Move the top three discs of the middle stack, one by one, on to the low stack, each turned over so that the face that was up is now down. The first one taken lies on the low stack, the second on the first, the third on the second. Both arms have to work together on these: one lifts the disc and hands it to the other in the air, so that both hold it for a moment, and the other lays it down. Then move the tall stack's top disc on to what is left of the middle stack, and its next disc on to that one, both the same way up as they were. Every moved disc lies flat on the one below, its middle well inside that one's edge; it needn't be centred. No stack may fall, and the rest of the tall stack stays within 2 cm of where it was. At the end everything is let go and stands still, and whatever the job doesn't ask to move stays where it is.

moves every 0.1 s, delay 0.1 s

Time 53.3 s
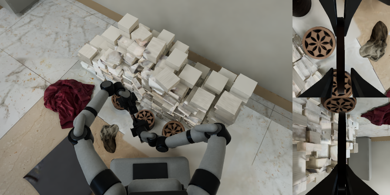C566 R486774338461547579410499456009e576696296 L480770350512595471410498456017e438694291

L501501501500499499492
L500500501501499500492
L500499501501500500492
hold
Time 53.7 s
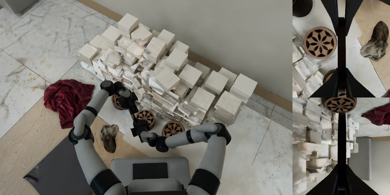C566 R487774338461547579410500456009e576696296 L481770350513595472410499456009e439694292

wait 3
R500500499500500500540
R500499498500500500540
R502496494500500501540
R506494492501500500540
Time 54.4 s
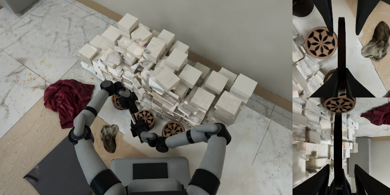C566 R486774337460547578411499455043e577695296 L481769350513595472410500456009e439694291

R510495490500502500540 L499502500500499500492e505494501
R511493492500503500526 L499503501501498499492e505493500
R509492491500502501510 L498501503502498499492
R508495496e509500495 L500497504
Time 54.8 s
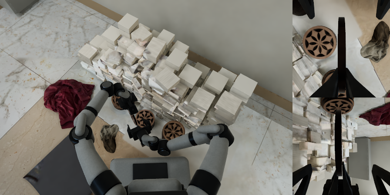C566 R488772332460548578410498456088e579694294 L481771350514595473411500455009e439693291

R508501501499506503500e510510496 L497502506504497498492
R509506503496510506500 L494508508507494496492
R505506500496507506500 L491508505506495498492
R505506503496508506500 L490509505506494499492
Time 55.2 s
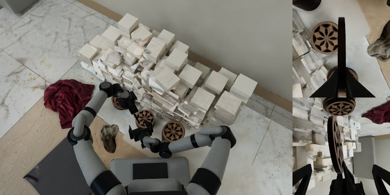C566 R490773331463549579408492461089e581697293 L481772353520596480413508451009e438692290

R507507506495512508500 L494510507507493497492
R507509505494512508500 L493510506506494497492
R508511505494511508500 L490510507507494497492
R509511507494512508500 L491512507508493496492
